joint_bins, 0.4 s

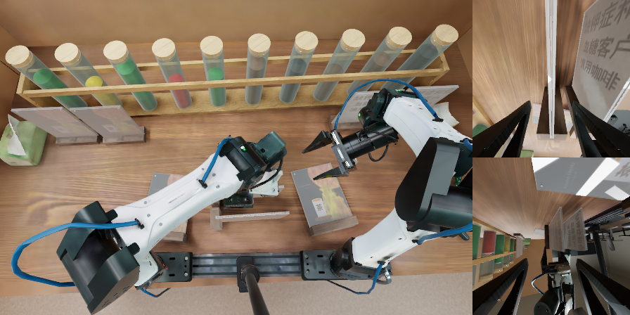R joints -10 110 72 -88 -47 48, 248 -174 144, -25 80 -55, -96 -27 4, 71. L joints -52 97 73 -68 -2 37, 187 26 126, 1 5 -100, -100 -4 -1, 59. Camera 62 27 786, 31 -1 -95, -2 -100 0

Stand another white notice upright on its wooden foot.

128 127 127 129 128 129 197 128 130 117 142 129 126 163
